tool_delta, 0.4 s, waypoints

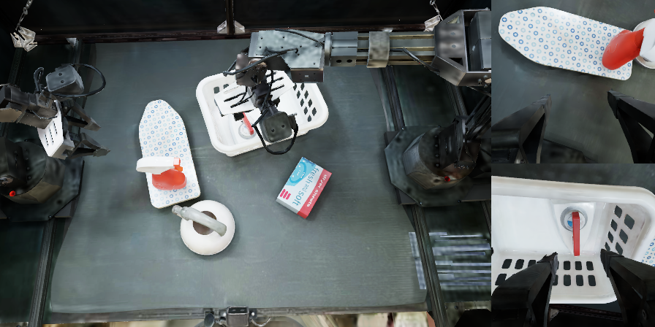R 12 629 348, -4 100 7, -91 -1 -42, 43. L -300 621 279, 56 82 9, 46 -22 -86, 62. Camera 773, 0 94 34, 100 -1 0

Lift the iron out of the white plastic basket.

R506501577503501498499 L500500500500500500500
